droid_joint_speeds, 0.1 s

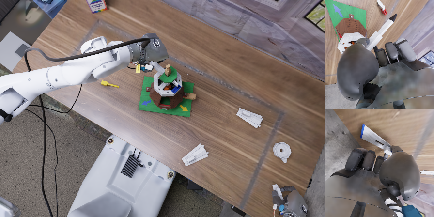R joints -77 -35 31 -96 -44 -6 34, 425 -624 37, 13 11 -99, -65 76 0, 11, tips -32 -156 233, -32 -175 235, -13 -152 139, 9 -147 136, 26 -157 126. L joints 7 35 50 -113 51 16 -67, 594 49 247, 7 14 -99, 97 -24 3, 13, tips -32 148 234, -33 169 234, -12 143 142, 9 141 144, 23 151 131. Camera 318 -134 956, 20 11 -97, 48 -88 0

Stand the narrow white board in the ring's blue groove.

[0.00, 0.00, 0.00, 0.00, 0.00, 0.00, 0.00, 1.00, 0.000, 0.000, 0.000, 0.000, 0.000, 0.000, 0.000, 0.000, 0.000, 0.000, 0.000, 0.000, 0.000, 0.000, 0.000, 0.00, 0.01, 0.00, 0.00, 0.00, 0.00, 0.01, 1.00, 0.000, 0.000, 0.000, 0.000, 0.000, 0.000, 0.000, 0.000, 0.000, 0.000, 0.000, 0.000, 0.000, 0.000, 0.000]
